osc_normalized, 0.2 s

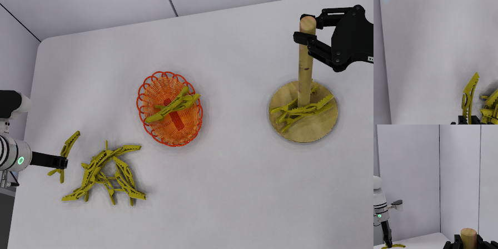R 467 -46 322, 39 91 -9, 92 -40 0, 22. L 362 449 62, 16 -2 -99, -16 -99 0, 12. Camera 144 -12 863, 33 22 -92, 2 -97 -22

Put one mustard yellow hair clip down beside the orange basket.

[0.000, 0.000, 0.000, 0.000, 0.000, 0.000, 1.00, 0.009, 0.004, 0.005, 0.000, 0.000, 0.000, 1.00]
